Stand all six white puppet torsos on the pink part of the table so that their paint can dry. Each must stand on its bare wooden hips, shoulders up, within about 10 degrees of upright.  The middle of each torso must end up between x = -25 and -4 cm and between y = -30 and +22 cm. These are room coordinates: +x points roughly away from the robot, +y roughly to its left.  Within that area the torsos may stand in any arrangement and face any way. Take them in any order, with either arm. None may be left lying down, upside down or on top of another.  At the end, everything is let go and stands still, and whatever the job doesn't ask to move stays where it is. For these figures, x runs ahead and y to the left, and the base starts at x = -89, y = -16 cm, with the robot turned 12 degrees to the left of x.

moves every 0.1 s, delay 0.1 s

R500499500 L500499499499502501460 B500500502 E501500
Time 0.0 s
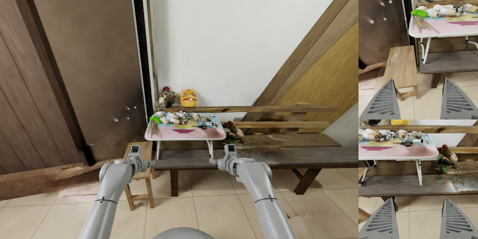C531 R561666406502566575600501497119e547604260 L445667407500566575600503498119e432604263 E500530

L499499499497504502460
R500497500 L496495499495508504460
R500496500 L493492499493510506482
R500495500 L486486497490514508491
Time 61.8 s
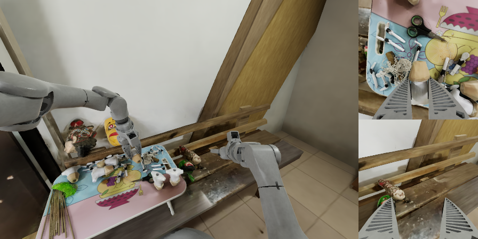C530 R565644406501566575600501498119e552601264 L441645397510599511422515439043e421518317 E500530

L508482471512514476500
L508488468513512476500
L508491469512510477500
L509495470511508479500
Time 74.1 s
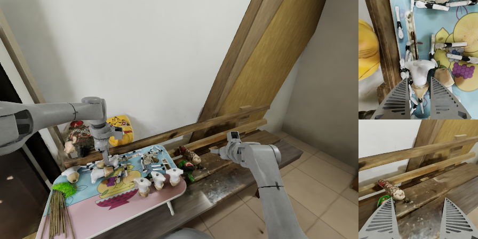C530 R565644406501566576600501498119e552601264 L402649394486598510534514407053e408528310 E500530

L500506500
L500508499
L500508499
L501508499e506499504
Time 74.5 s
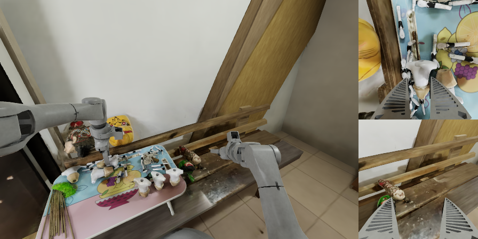C530 R565644406501566576600501498119e552601264 L401650395486598510534515407053e409528311 E500530

L501507499e507498505
L500502504
L500503503
L500506500
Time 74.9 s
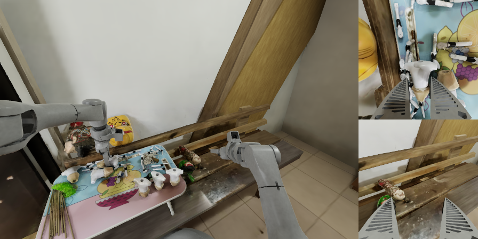C530 R565644406501566576600501498119e552601264 L401652395486598510534515407053e410528312 E500530

L500508499
L500507499
L501505499499500500495
L501504499499500500495
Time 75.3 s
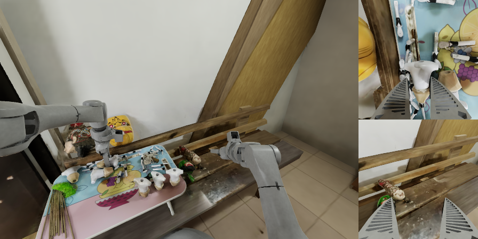C530 R565644406501566576600501498119e552601264 L401654395485598510534515407052e411529312 E500530

L502504499499500500493
L501503498499500500493
L501503498500500499493
L500502498500500499493
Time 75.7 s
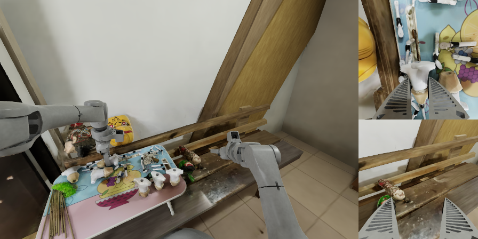C530 R565644406501566576600501498119e552601264 L401654396485598510534514407043e412529313 E500530

L501502498500501500495
L501502498499500500495
L500502498499500500507
L500502499
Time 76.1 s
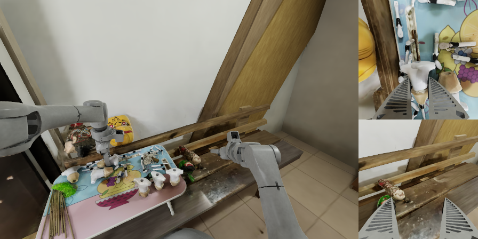C530 R565644406501566576600501498119e552601264 L401654396486599510534514407043e412529313 E500530

L500502499
L500502499
L500496498
L500491498
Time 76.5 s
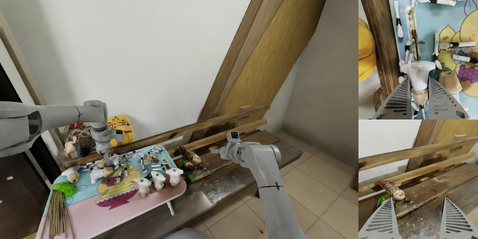C530 R565644406501566576600501498119e552601264 L401654395486599509534514407043e412528312 E500530

L500478499
L500467501501500499500
L501463505504499489500
L501462508505497479500
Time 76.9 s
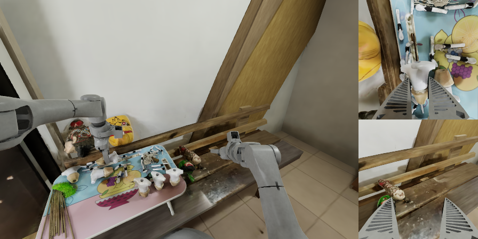C530 R565644406501566576600501498119e552601264 L403644395493599510535512407043e407525309 E500530

L501469506506496474500
L502476504507496472500
L504487497507496471500
L504492494507495471500
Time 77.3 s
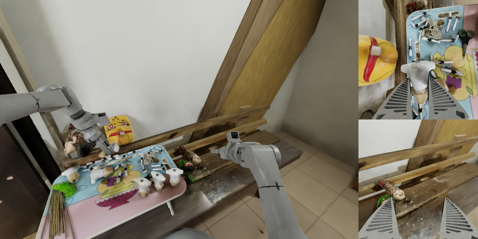C530 R565644406501566576600501498119e552601264 L407634398528594519542506409043e399524302 E500530

L506497488507494472500
L508500485508494472500
L511503479508494473500
L512506475509493473500
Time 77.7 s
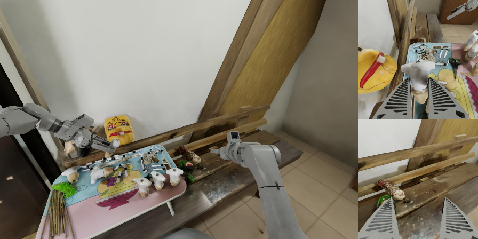C530 R565644406501566576600501498119e552601264 L413629395563571533550497413043e394533296 E500530

L518509465510493474500
L521514456511493475500
L528517443512494480500
L532522436513494485500
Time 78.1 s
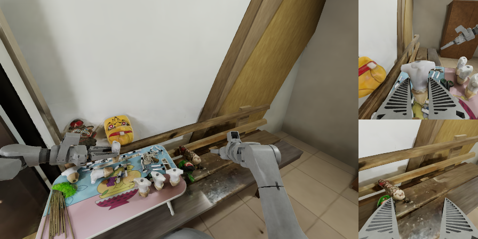C530 R565644406501566576600501498119e552601264 L423628384579535551556492418043e390548283 E500530

L535521432511497491500
L534521434510499496500
L528517445509500498500
L524518452507500500500
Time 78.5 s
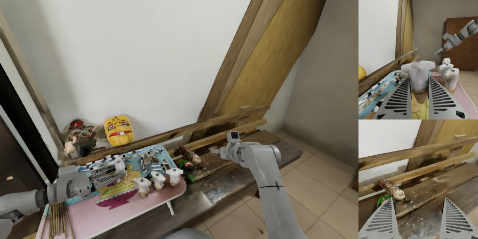C530 R565644406501566576600501498119e552601264 L435635360579516559559500420043e386557269 E500530

L519517465505500501500
L515515474504501501500
L508512486
L504510493502500501500
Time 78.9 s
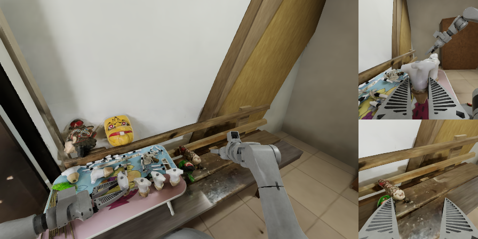C530 R565644406501566576600501498119e552601263 L442641347579513559559506420043e388563265 E500530

L502505497
L502502498
hold
hold
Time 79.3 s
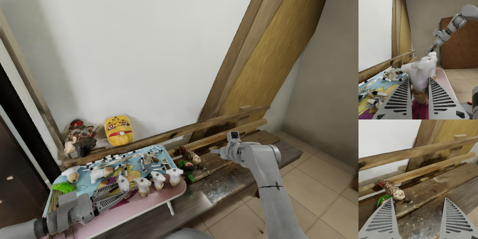C530 R565644406501566576600501498119e552601263 L442643346579512560559508420043e389566264 E500530

L501502500
L501505500
L501504499
L500502501
L499502501
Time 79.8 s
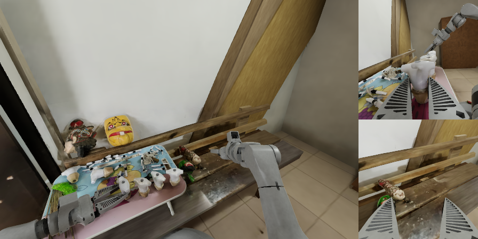C530 R565644406501566576600501498119e552601263 L443644346579513560559508420043e390567265 E500530

L500503501
L500503501
L500504500e501505493
L500500500
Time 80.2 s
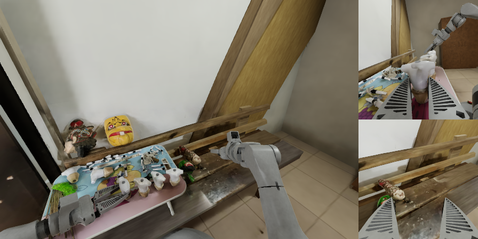C530 R565644406501566576600501498119e552601263 L443644347579511560559509420043e391568265 E500530

L500500500500500500500
L499496504
L499497504
L499498503501500500524
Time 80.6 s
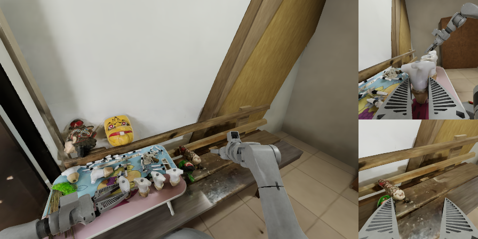C530 R565644406501566576600501498119e552601263 L443645347579512560559509420043e391569263 E500530

L499498503501500500524
L499497503501500500514
L500497502
L500498501
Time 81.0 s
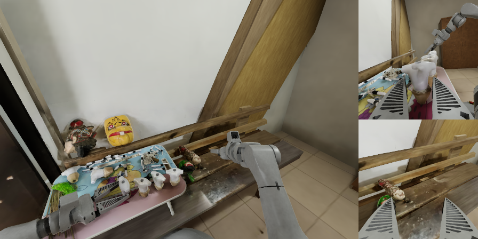C530 R565644406501566576600501498119e552601263 L443644347579511560559509420065e391569263 E500530

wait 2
L496498497
L491497494
L483497486
L476497479
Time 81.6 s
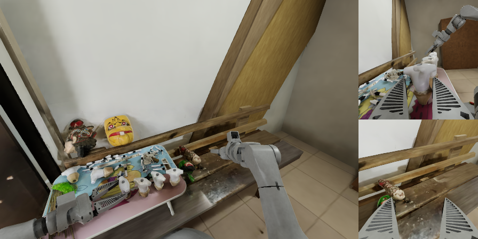C530 R565644406501566576600501498119e552601264 L440642346579510560559510420065e390568263 E500530

L474498483492503503500
L474498489486507505500
L474493505481510507500e482453505
L474490521479510509500e487453512
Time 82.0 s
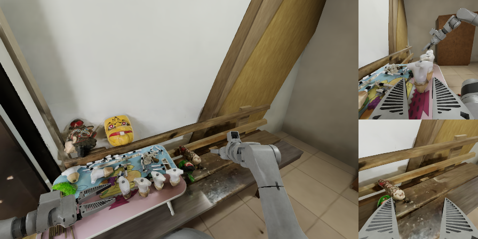C530 R565644406501566576600501499119e552601264 L429640343583524550552500414065e385557263 E500530

L475494523477509511495
L475490528479508512495
L474487531481505514500
L474487532482503515500
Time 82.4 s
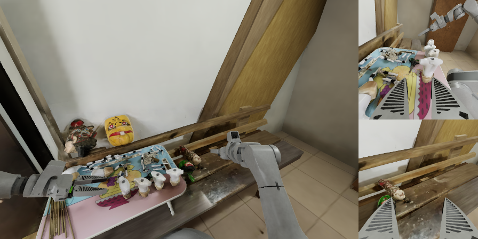C530 R565644406501566576600501498119e552601264 L421639349582548530543481412060e383544269 E500530

L480487527486502513500
L485488525490500510500
L480488526488498514500
L473481537488496519500
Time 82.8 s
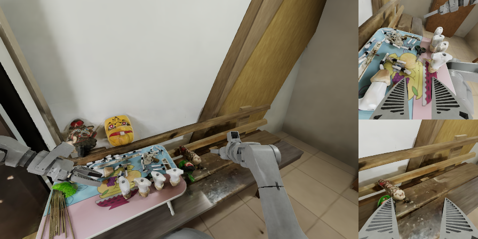C530 R565644406501566576600501498119e552601264 L412640355571569514546469416060e384535278 E500530

L471479541489491521500
L470483536490486522500
L471491525491481521500
L472495519493478519500
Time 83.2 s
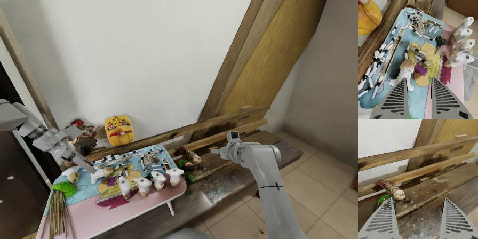C530 R565644406501566576600501498119e552601264 L399635367545589509567473430060e387524287 E500530

L472499513495475516500
L473500510496473514500
L475503504496472511500e503495504
L478505501497472508500e503499505
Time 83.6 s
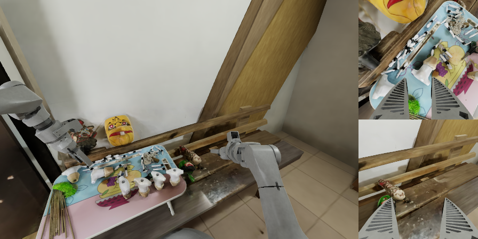C530 R565644406501566576600501498119e552601264 L387634374520597515592487462060e388520288 E500530

L478503500498475506500
L479507495497478505500
L482511492496479503500
L484513491496480502500
